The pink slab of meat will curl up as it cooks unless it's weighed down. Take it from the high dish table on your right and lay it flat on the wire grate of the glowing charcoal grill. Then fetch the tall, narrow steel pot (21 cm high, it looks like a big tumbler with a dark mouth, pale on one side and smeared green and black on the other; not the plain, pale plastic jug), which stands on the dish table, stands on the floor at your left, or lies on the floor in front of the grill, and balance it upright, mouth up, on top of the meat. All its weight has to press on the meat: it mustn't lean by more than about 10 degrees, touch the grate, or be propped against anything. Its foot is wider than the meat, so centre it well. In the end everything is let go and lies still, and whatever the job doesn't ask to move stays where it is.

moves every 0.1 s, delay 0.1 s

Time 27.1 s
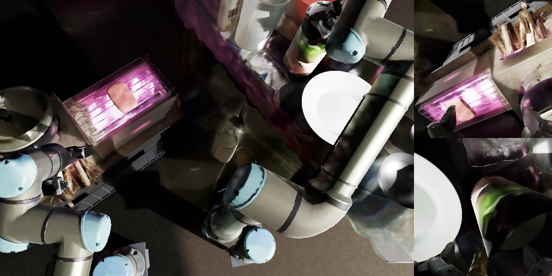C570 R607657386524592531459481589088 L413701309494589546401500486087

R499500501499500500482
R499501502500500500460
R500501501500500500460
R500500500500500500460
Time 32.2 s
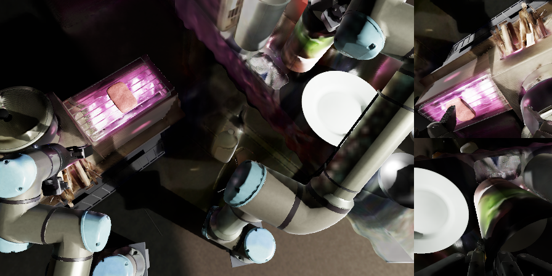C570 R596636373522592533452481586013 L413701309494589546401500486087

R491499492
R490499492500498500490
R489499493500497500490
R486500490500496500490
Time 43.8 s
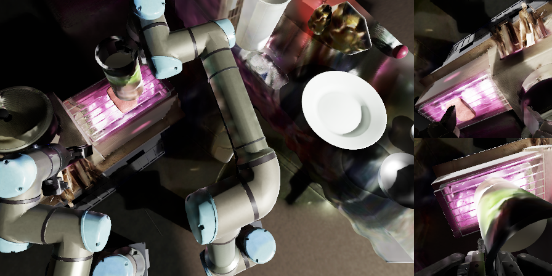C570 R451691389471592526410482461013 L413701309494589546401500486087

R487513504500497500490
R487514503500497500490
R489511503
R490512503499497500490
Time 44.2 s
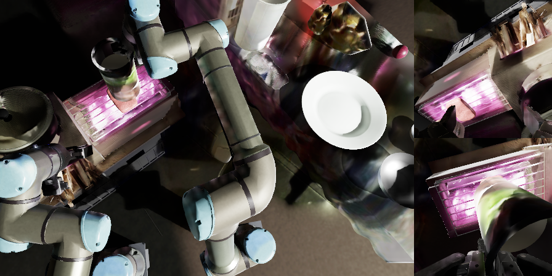C570 R447695391470592525411482458013 L413701309494589546401500486087

R491511503
R491512503500497500490
R492511502
R492512501
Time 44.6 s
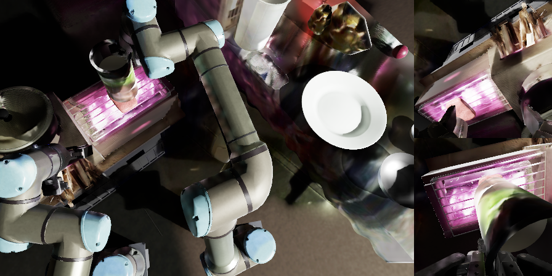C570 R445698392469592524412482456013 L413701309494589546401500486087

R493511501499498500490
R493510502
R494509502
R495507502
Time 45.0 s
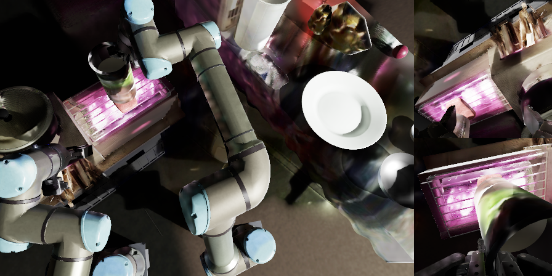C570 R443701392469592523413482454013 L413701309494589546401500486087

R495507501500499500490
R496507501
R496506500
R496506500
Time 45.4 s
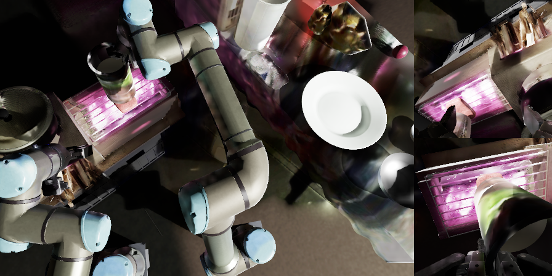C570 R442702393469592523413482453013 L413701309494589546401500486087

R495506500
R496507501500499500490
R497507501
R497506501
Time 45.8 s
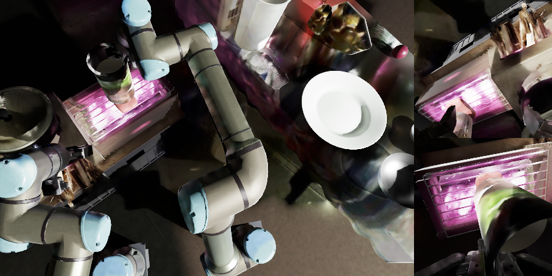C570 R441703393469592523414483452013 L413701309494589546401500486087

R497505500
R497505500
R497504500
R497505500499499500490
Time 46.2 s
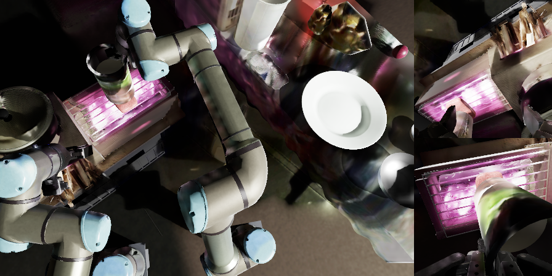C570 R440704393469592523414483452013 L413701309494589546401500486087

R497506500
R497506501
R497504501
R497504501
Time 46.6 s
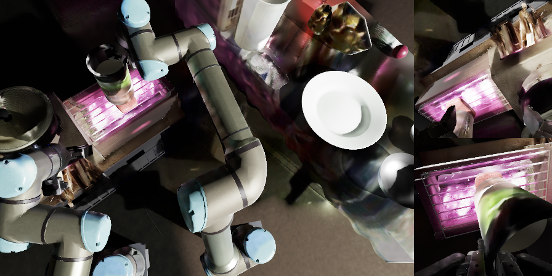C570 R440705393469592522414482452013 L413701309494589546401500486087

R497503500
R497504501
R498504500
R498504500
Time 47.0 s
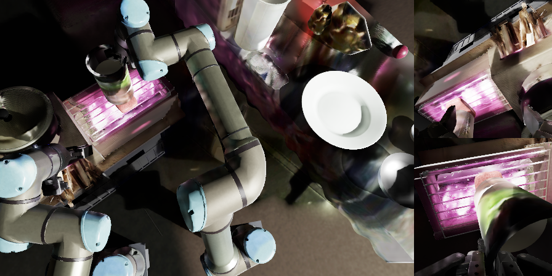C570 R439706394468592522414482451013 L413701309494589546401500486087

R499502500
R499501500
R499502500
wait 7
R499506501
R499512501
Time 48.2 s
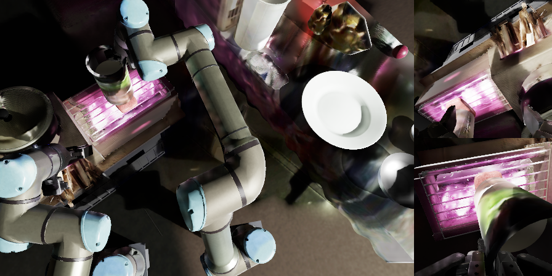C570 R439707394468592522414482452013 L413701309494589546401500486087

R499516502
R500512501
R500511501
R501513500
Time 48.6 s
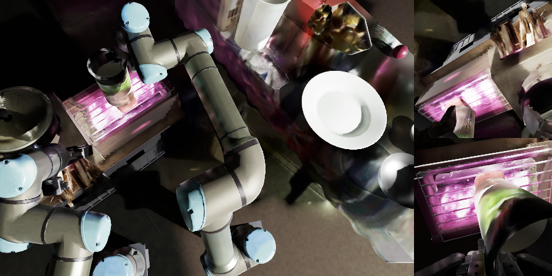C570 R438712394468592522414482452013 L413701309494589546401500486087

R501510500
R501505499500500500538
R501502499500500500538
R501501499500500500537
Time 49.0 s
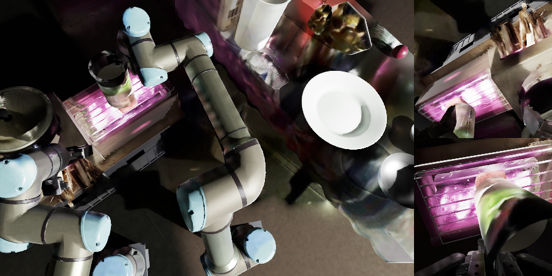C570 R438715394468592522414482451026 L413701309494589546401500486087

R501499500500500500524
R501499500500500500511
hold
hold
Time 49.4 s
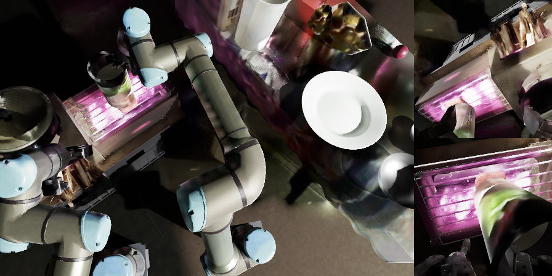C570 R438715394468592522414482451050 L413701309494589546401500486087

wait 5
R501494499500500500505
R502488499500500500505
R503483498
R503483498
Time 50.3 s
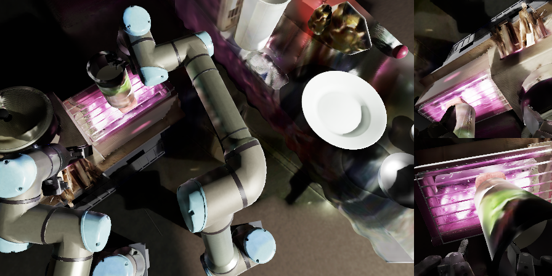C570 R439712394468592522414482451055 L413701309494589546401500486087

R502483498500500500505
R502483498500500500505
R502483498
R503484498
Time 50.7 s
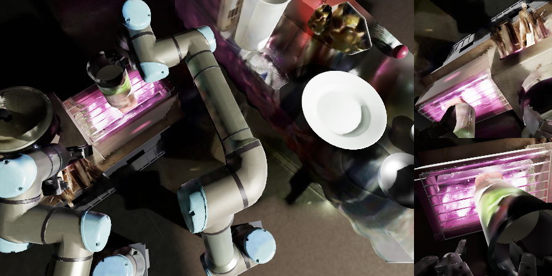C570 R440706393468592522414482451060 L413701309494589546401500486087

R502488499
R501494500
hold
hold
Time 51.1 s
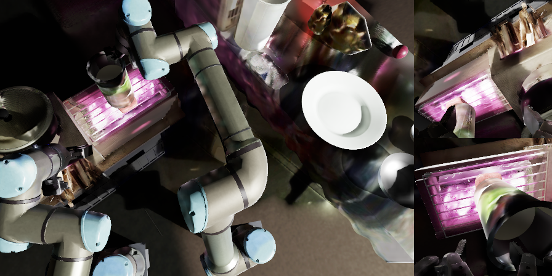C570 R441703393468592522414482451060 L413701309494589546401500486087

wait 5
R511480487
R536437457
R559401425
R544428443
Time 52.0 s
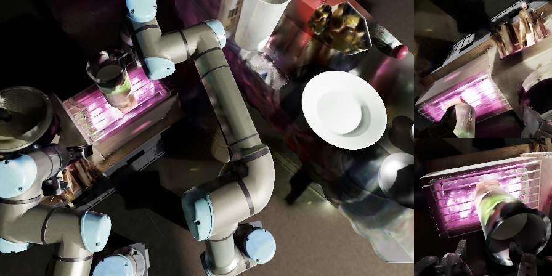C570 R452684380468592522414482451060 L413701309494589546401500486087

R530456458
R511486484
R509488487
hold
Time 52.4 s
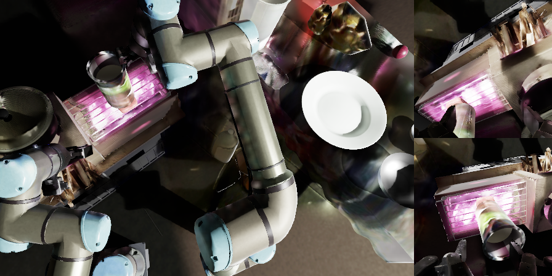C570 R459673369468592522414482451060 L413701309494589546401500486087

hold
hold
hold
hold
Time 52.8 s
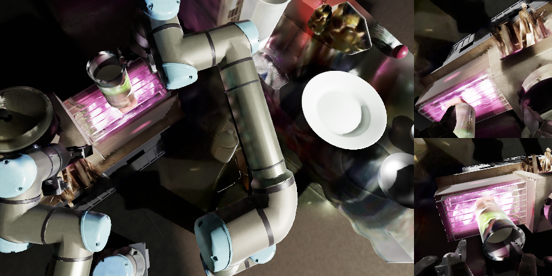C570 R459673369468592522414482451060 L413701309494589546401500486087

hold
hold
hold
hold
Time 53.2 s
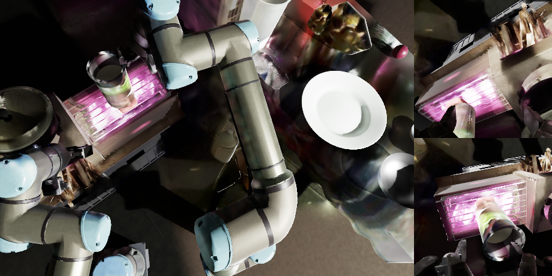C570 R459673369468592522414482451060 L413701309494589546401500486087

hold
hold
hold
hold
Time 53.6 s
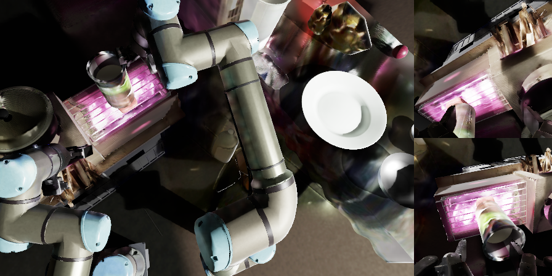C570 R459673369468592522414482451060 L413701309494589546401500486087

done
